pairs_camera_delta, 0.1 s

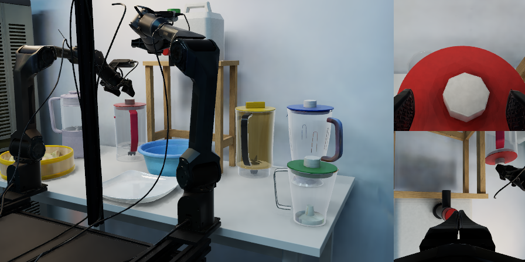R -125 -261 1311, 10 16 98, -99 -1 10, 0. L -289 -154 1615, 39 49 78, 87 8 -49, 66. Camera 421, -1 -98 -18

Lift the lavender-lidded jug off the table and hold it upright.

R: position x=+0 y=+0 z=+0 | L: position x=-34 y=-13 z=-5 rotation rx=+0.0 ry=+0.4 rz=+3.1 grip=+1
